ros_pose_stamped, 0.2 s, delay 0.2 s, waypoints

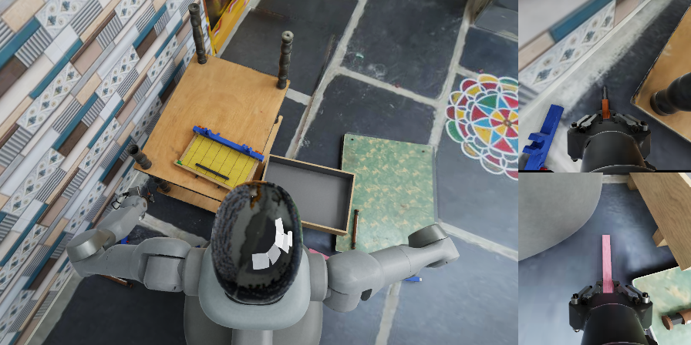R 134 -360 13, 16 49 -86, 95 -32 0, 18. L 357 573 11, 40 16 -90, 37 -93 0, 12. Camera -41 0 1533, 36 2 -93, 9 -100 2
right_pose: {position: {x: 0.1344, y: -0.3600, z: 0.0128}, orientation: {x: -0.784, y: -0.560, z: -0.216, w: 0.156}}
right_gripper: {position: 0.0179}
left_pose: {position: {x: 0.3572, y: 0.5733, z: 0.0114}, orientation: {x: -0.958, y: -0.183, z: -0.215, w: 0.041}}
left_gripper: {position: 0.0123}

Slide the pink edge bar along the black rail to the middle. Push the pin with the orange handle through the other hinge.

right_pose: {position: {x: 0.1344, y: -0.3600, z: 0.0428}, orientation: {x: -0.785, y: -0.560, z: -0.215, w: 0.155}}
right_gripper: {position: 0.0000}
left_pose: {position: {x: 0.3572, y: 0.5733, z: 0.0314}, orientation: {x: -0.958, y: -0.183, z: -0.215, w: 0.038}}
left_gripper: {position: 0.0000}
